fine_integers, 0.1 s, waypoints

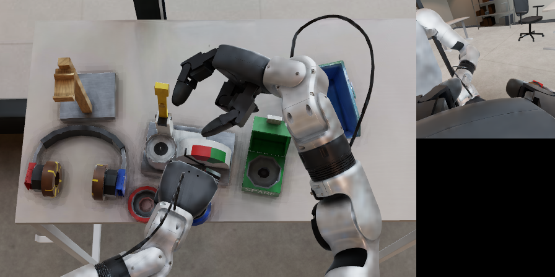R 347 14 276, -62 76 -20, 78 58 -21, 54, tips -28 54 130, -29 117 127, -56 47 56. L 281 18 40, 5 -1 -100, 78 -62 4, 43, tips 13 52 126, 11 102 132, 44 34 51. Camera 39 1 1029, 34 -1 -94, -3 -100 0
34689,1361,27576,-9438,-15282,-4819,5427,-2750,5356,12973,-2921,11738,12699,-5629,4717,5601,28126,1801,4003,28033,13556,612,4265,1251,5218,12620,1144,10222,13170,4392,3418,5147

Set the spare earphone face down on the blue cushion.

34719,1388,27631,-9432,-15361,-4872,5936,-2727,5491,12972,-2889,11617,12694,-5628,4717,5600,26930,2133,2313,28393,13790,-252,2419,1250,5226,12618,1147,10234,13172,4392,3418,5147
